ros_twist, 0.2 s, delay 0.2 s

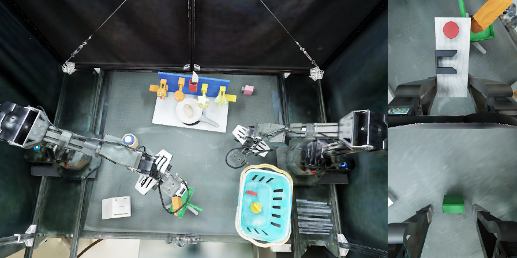R 56 -241 43, 2 0 -100, -63 -78 -1, 54. L -97 85 162, -11 -28 -95, -83 56 -7, 40. Camera -192 -20 1043, 30 0 -95, 3 -100 1

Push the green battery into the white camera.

right_twist: {linear: {x: 0.001, y: -0.002, z: -0.002}, angular: {x: 0.00, y: 0.00, z: 0.02}}
right_gripper: {position: 0.014}
left_twist: {linear: {x: 0.000, y: 0.000, z: 0.000}, angular: {x: 0.00, y: 0.00, z: 0.00}}
left_gripper: {position: 0.000}
